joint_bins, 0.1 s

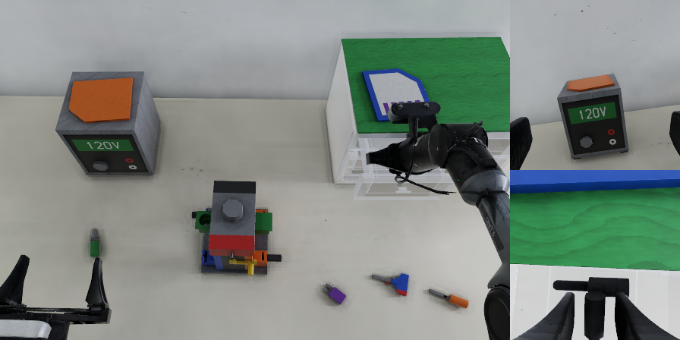R joints 2 100 -79 2 48 -2, 428 -273 185, 42 3 -91, 5 -100 -1, 27. L joints 0 2 -1 7 1 1, 187 297 262, 100 1 6, 2 -99 -12, 99. Camera 4 4 865, 51 0 -86, 1 -100 0

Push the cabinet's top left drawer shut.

128 127 127 128 130 128 71 128 128 128 128 128 128 255
